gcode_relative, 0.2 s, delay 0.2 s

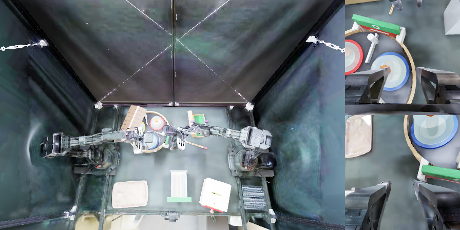R 64 15 169, -27 60 -76, 94 0 -34, 33. L 73 155 189, 7 -48 -87, -100 -2 -7, 45. Camera -221 -1 1245, 42 1 -91, 1 -100 0

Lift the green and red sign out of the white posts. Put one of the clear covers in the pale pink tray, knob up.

T1 G91 G1 X20.0 Y-11.2 Z-0.4 A2.8 B0.8 C8.0 S31.7
T2 G91 G1 X8.2 Y-0.3 Z-5.0 A1.7 B0.8 C0.6 S44.1
